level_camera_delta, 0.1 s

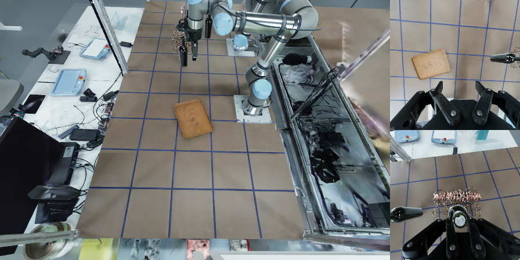R -36 750 1514, -37 93 4, 13 1 99, 31. L 12 650 877, -2 100 4, -5 -4 100, 87. Camera 1019, 3 87 49, 100 -3 0

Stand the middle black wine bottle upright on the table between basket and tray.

R502413496500500501469 L500500500500500500501
